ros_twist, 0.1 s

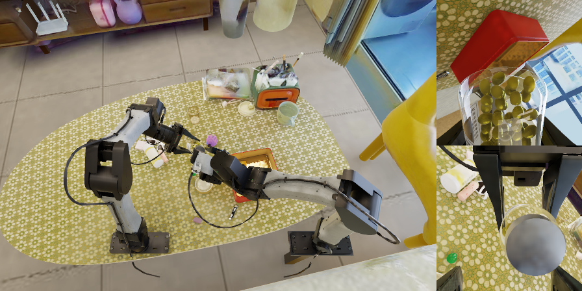R 242 85 179, 64 58 -50, 76 -40 51, 63. L 307 128 153, -12 -84 -53, 74 -43 51, 46. Camera -154 30 977, 49 1 -87, 0 -100 -1

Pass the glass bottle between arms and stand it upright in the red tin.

right_twist: {linear: {x: 0.044, y: 0.039, z: -0.018}, angular: {x: 0.05, y: -0.03, z: 0.06}}
right_gripper: {position: 0.062}
left_twist: {linear: {x: -0.011, y: 0.003, z: 0.003}, angular: {x: 0.04, y: 0.01, z: -0.01}}
left_gripper: {position: 0.036}
